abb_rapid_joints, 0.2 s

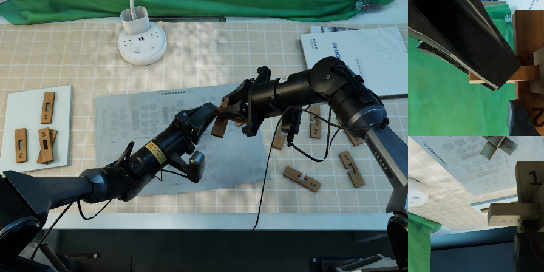R joints 19 92 -71 50 58 102, 309 -44 213, 14 72 -68, -97 25 6, 25. L joints -46 94 -31 3 -55 90, 308 -4 186, 69 -72 -6, -5 4 -100, 24. Camera -21 -4 855, 38 1 -92, 2 -100 0
T_ROB_R: MoveAbsJ [18.9,91.7,-70.6,49.6,57.6,102.1], vmax, fine, tool0;
T_ROB_R: g_MoveTo 24.7;
T_ROB_L: MoveAbsJ [-46.0,94.4,-31.3,3.1,-55.5,90.3], vmax, fine, tool0;
T_ROB_L: g_MoveTo 24.4;

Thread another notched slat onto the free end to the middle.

T_ROB_R: MoveAbsJ [19.2,92.1,-70.3,50.4,57.1,102.1], vmax, fine, tool0;
T_ROB_R: g_MoveTo 0.0;
T_ROB_L: MoveAbsJ [-45.7,94.2,-31.5,3.8,-55.3,90.0], vmax, fine, tool0;
T_ROB_L: g_MoveTo 0.2;
